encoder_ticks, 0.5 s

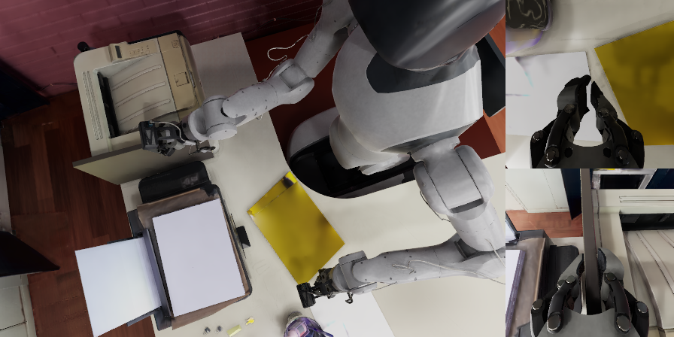R joints -52 -95 72 -92 -104 23 62, 626 -141 301, 88 -14 -45, -13 -99 5, 17. L joints 114 -48 -97 -115 58 9 -61, 284 429 46, 35 15 -93, -5 -98 -18, 0. Camera 439 215 1193, -8 -21 -98, -94 35 0
1457,962,2865,1000,863,2305,2758,17,3347,1502,944,740,2707,2153,1350,0

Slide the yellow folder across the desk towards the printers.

1459,961,2871,1016,871,2307,2750,0,3335,1497,958,759,2713,2150,1362,0
